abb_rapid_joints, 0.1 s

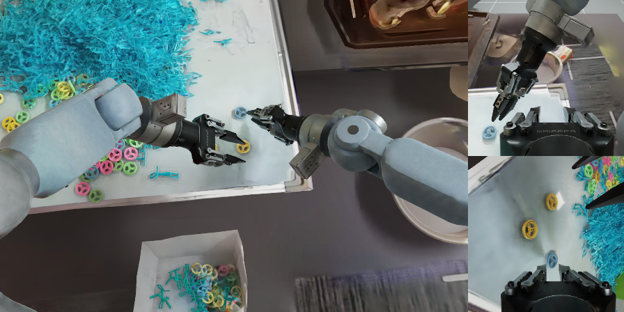R joints 10 45 -64 88 -16 -1 -19, 620 -55 29, 53 53 -66, 46 47 75, 20. L joints 124 71 -57 -79 -92 -16 43, 513 -18 111, -7 -72 -70, -100 9 0, 37. Camera 134 39 1158, 33 -4 -94, -11 -99 0
T_ROB_R: MoveAbsJ [10.1,45.2,-64.0,87.7,-15.9,-1.2,-19.5], vmax, fine, tool0;
T_ROB_R: g_MoveTo 19.8;
T_ROB_L: MoveAbsJ [124.5,71.2,-56.9,-79.3,-92.0,-16.1,42.7], vmax, fine, tool0;
T_ROB_L: g_MoveTo 37.2;

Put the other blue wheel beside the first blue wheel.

T_ROB_R: MoveAbsJ [11.0,43.2,-63.7,90.1,-15.5,-1.3,-20.4], vmax, fine, tool0;
T_ROB_R: g_MoveTo 21.9;
T_ROB_L: g_MoveTo 36.6;
